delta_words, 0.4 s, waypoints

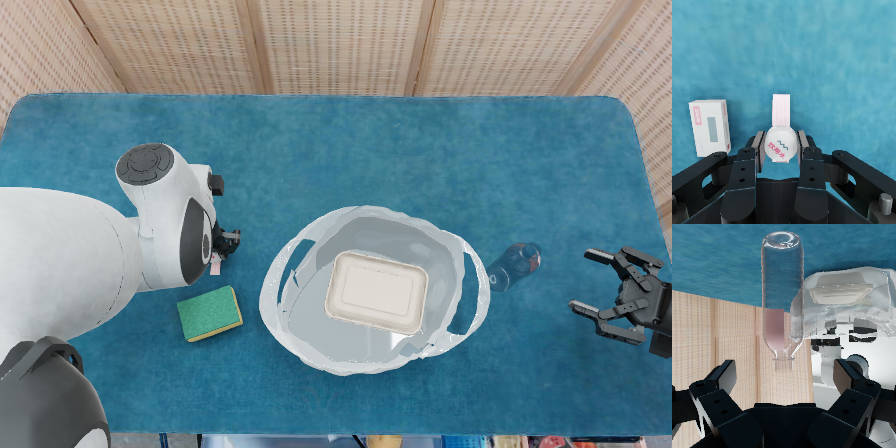R 389 694 195, -87 21 44, -45 0 -89, 85. L -226 813 278, 1 100 -1, 100 -1 1, 28. Camera 848, 0 92 38, 100 -1 0

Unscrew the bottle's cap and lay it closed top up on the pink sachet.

R right 0 open 1 L down 8 away 7 tipaway 0 open 14
